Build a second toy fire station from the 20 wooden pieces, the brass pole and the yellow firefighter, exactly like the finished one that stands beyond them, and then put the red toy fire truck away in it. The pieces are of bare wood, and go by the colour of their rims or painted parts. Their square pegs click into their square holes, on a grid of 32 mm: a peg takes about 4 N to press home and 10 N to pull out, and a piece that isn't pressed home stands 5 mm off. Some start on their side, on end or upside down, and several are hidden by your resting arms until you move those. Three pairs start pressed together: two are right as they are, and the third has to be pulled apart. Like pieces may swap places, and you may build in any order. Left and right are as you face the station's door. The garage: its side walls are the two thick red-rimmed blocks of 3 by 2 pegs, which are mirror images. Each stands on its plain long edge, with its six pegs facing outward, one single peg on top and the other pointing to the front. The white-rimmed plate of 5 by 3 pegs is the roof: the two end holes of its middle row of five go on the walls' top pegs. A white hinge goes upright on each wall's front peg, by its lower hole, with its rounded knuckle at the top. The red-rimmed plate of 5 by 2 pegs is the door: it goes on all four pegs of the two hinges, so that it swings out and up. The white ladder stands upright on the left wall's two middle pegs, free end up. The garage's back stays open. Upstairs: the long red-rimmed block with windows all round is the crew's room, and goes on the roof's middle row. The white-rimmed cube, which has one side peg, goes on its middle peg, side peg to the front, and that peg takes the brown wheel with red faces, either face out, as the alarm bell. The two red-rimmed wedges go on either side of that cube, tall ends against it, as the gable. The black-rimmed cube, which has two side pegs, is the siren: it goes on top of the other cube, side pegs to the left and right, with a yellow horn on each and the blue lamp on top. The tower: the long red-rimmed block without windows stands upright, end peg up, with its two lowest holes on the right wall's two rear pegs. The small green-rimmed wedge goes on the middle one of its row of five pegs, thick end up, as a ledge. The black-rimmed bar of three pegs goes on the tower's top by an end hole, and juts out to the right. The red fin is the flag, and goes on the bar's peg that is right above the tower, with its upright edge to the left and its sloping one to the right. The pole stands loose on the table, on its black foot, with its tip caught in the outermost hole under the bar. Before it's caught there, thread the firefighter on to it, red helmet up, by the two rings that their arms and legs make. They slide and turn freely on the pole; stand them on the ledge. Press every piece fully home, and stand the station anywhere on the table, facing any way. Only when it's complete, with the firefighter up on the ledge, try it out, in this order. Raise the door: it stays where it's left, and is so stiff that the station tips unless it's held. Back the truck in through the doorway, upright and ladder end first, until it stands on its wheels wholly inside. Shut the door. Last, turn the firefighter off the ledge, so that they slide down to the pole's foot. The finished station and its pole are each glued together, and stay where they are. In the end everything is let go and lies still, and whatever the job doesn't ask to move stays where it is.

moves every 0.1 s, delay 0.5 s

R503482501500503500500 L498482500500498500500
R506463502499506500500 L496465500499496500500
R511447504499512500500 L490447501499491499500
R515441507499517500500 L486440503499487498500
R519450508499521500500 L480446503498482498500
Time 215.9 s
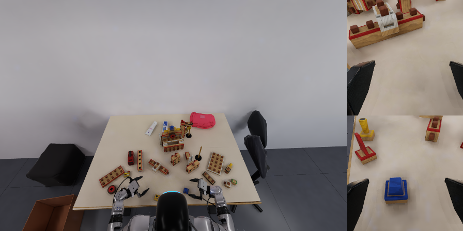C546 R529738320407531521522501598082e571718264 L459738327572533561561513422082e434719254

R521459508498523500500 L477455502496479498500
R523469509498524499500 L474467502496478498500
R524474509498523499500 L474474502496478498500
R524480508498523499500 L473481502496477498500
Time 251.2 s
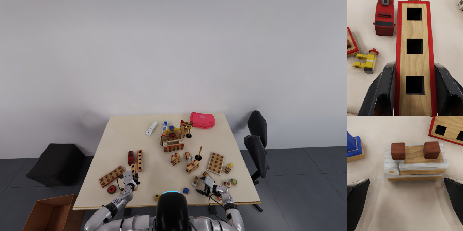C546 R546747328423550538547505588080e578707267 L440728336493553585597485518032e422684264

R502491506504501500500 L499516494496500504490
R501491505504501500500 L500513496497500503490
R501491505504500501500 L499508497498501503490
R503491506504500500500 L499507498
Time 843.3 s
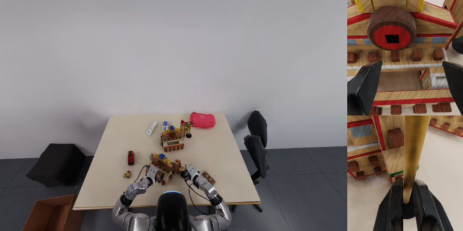C546 R522730344442550564574500567009e570716280 L482723340548549573584499446067e434715282

R503504500 L492504503500497503500
R503504500 L493504503500497502500
R503504500 L492505503499497503500
R503504500 L493504503500497503500
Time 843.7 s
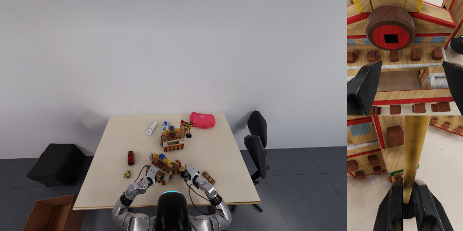C546 R522731344442550564574500567009e570716280 L482723340548549573584499446067e434715282

R503503500 L493504502499497503500
R502502500 L493504502499497503500
L493505502499497502500
L494504502499498502500
L493504502499497502500
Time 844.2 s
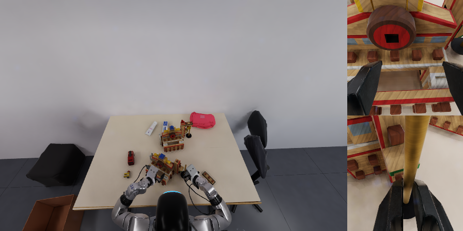C546 R522731344442550564574500567009e570716280 L482723340548549573584498446067e434715282

L493504502500497502500
L493504503500497503500
L493503503500497503500
L494503503500497503500
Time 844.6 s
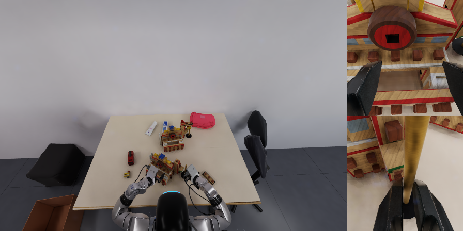C546 R522732344442550564575500567009e570716279 L482723340547549573584499446067e434715282

L494504502499497502500
L494504502499498502500
L494504502499498502500
L493504502499498503500
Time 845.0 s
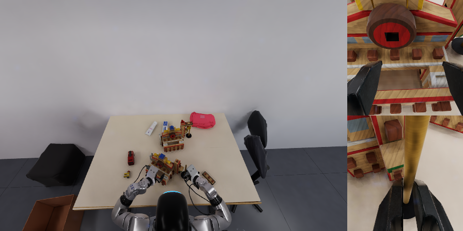C546 R522732344442550564575500567009e569716279 L482723340548549573584498446067e434716281

L493504502499497503500
L493504502499497503500
L493504502499497502500
L493504502499497502500
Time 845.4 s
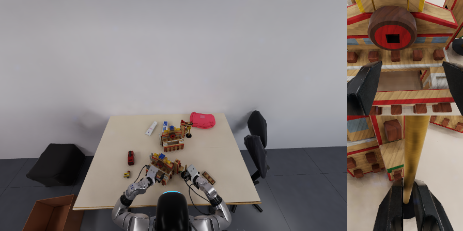C546 R522732344442550565575500566009e569716279 L482723340547549573584499446067e434716282

L493504503499497502500
R500503501500499500492 L493504503499497502500
R500506501 L493504502499498502500
R500505501 L493504502500497503500
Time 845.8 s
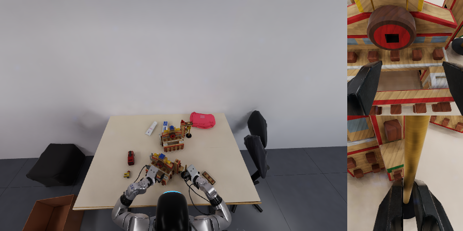C546 R522732344442550565575500566009e569716279 L482723340547549573584499446067e434715282

R499505500 L493504503500497503500
R499503500 L493504503500497503500
R499504499 L493504503499497502500
R499503499 L493504503499497502500
R499502499 L493504502499497502500
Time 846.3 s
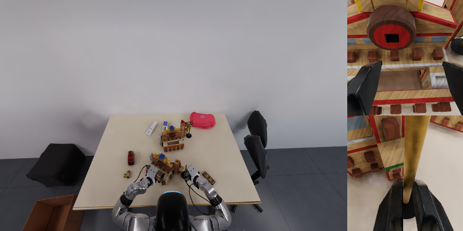C546 R523732344442550564575500567009e569716279 L482723340548549573584499446067e434715282

L493504503500497503500
L493504503500497503500
L493504502499497502500
L494504502499497502500
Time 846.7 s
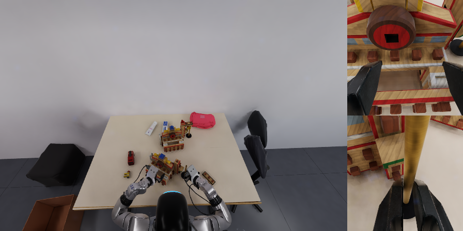C546 R523734344442550564575500567009e569717279 L482723340548549573584499446067e434715282

L494504502499497502500
L494504502500497502500
L494504502499498502500
L494504502499498502500
L493504502499498503500
L493504503499497503500
